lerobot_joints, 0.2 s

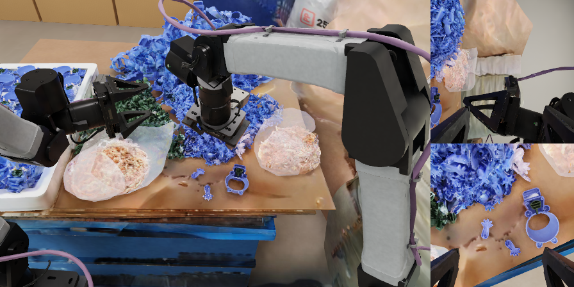R joints 49 114 98 -66 13 75, 300 -22 136, 27 -4 -96, -44 -89 -9, 71. L joints -7 87 23 62 53 -90, 325 135 204, 50 -87 -1, 2 0 100, 62. Camera -184 -30 588, 72 1 -70, 5 -100 3
{"right_j1.pos": 48.9, "right_j2.pos": 113.8, "right_j3.pos": 98.3, "right_j4.pos": -66.2, "right_j5.pos": 13.2, "right_j6.pos": 75.1, "right_grip.pos": 79, "left_j1.pos": -6.7, "left_j2.pos": 86.7, "left_j3.pos": 23.5, "left_j4.pos": 62.1, "left_j5.pos": 53.3, "left_j6.pos": -90.1, "left_grip.pos": 69}

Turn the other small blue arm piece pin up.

{"right_j1.pos": 48.9, "right_j2.pos": 113.5, "right_j3.pos": 97.9, "right_j4.pos": -66.1, "right_j5.pos": 13.2, "right_j6.pos": 75.0, "right_grip.pos": 80, "left_j1.pos": -6.7, "left_j2.pos": 86.7, "left_j3.pos": 23.5, "left_j4.pos": 62.1, "left_j5.pos": 53.3, "left_j6.pos": -90.1, "left_grip.pos": 70}
